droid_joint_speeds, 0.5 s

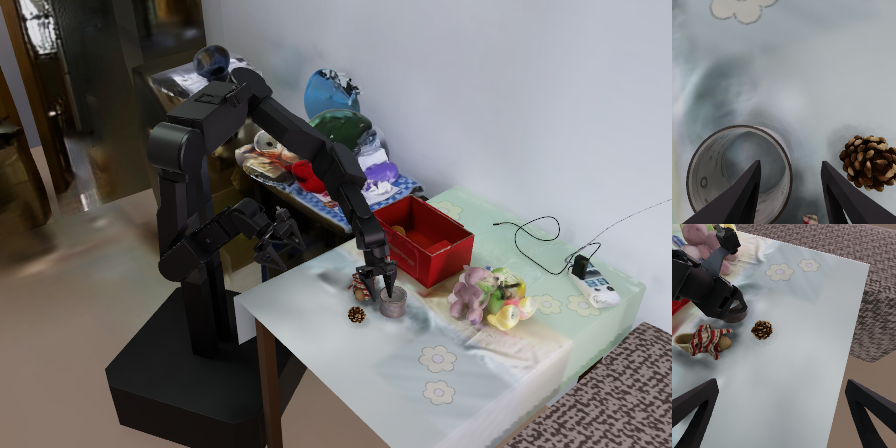R joints 4 3 -3 -137 0 -5 79, 342 -240 204, 81 -10 -58, -12 -99 0, 99. L joints 61 7 -79 44 60 2 -47, 571 -158 65, 34 -41 -85, -76 -65 1, 45. Camera 903 -1472 1230, -28 78 -56, 94 33 0

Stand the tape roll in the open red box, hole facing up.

[0.00, 0.00, 0.00, 0.00, 0.00, 0.00, 0.00, 0.01, -0.01, 0.06, -0.01, -0.16, -0.01, -0.07, 0.07, 0.54]
